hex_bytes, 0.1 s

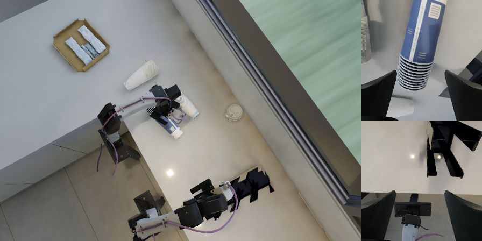R 111 1121 -78, 40 88 25, 52 0 -86, 87. L -97 1309 349, 14 96 -23, -54 -11 -83, 87. Camera 1438, 0 97 23, 100 0 0

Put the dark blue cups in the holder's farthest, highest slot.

8008008008008008000008127DC8467EF80A875000
